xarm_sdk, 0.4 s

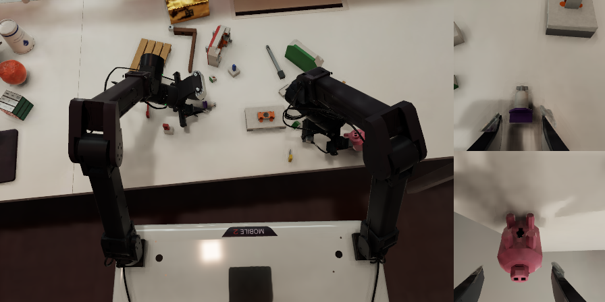R 291 -285 71, -13 -71 -69, 98 -19 0, 61. L 417 125 23, 10 -73 -68, -99 -13 0, 38. Camera -36 55 902, 33 0 -95, -3 -100 -1
right.set_servo_cartesian([291.4, -285.1, 71.3, 179.6, 46.6, 79.0])
right.set_gripper_position(589)
left.set_servo_cartesian([416.8, 125.2, 23.2, -179.6, -47.5, -82.7])
left.set_gripper_position(373)

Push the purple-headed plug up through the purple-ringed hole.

right.set_servo_cartesian([291.5, -285.1, 71.5, 179.6, 46.6, 79.0])
right.set_gripper_position(597)
left.set_servo_cartesian([418.5, 124.7, 19.2, -179.0, -46.7, -82.6])
left.set_gripper_position(366)
